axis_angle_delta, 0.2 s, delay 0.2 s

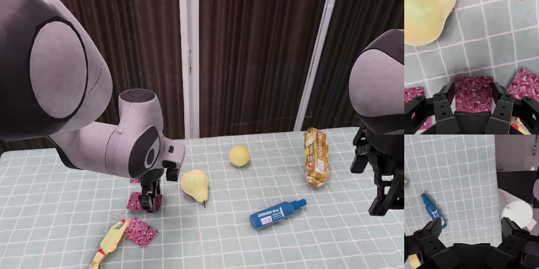R 324 -248 294, -1 2 -100, -100 3 1, 85. L 508 156 35, 1 0 -100, -99 11 -1, 54. Camera -32 27 718, 76 0 -65, 0 -100 0

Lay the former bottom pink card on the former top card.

left position: -5.1 -3.3 0.6; rotation: 0.00 0.07 -1.00 14.9; gripper: 5.4
